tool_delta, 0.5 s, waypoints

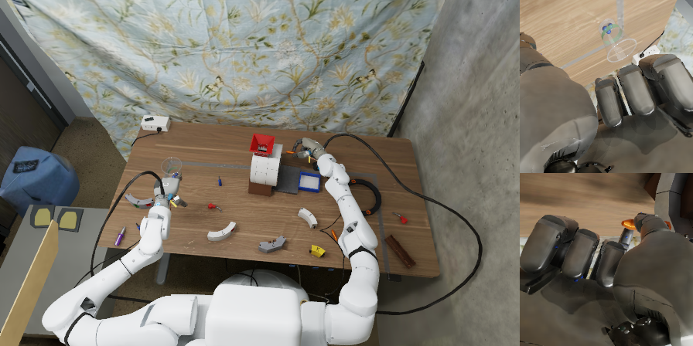R 173 1210 893, -53 83 13, -27 -2 -96, 8, tips -30 -163 230, -30 -179 230, -9 -152 134, 12 -153 130, 32 -157 124. L -316 1138 622, -9 97 24, -31 -26 92, 95, tips -66 118 226, -70 232 225, -23 155 128, -2 156 126, 18 164 119. Camera 1329, 1 84 54, 100 -1 0

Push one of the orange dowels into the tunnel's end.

R488502508500500500492t500500500 L500500500500500500500
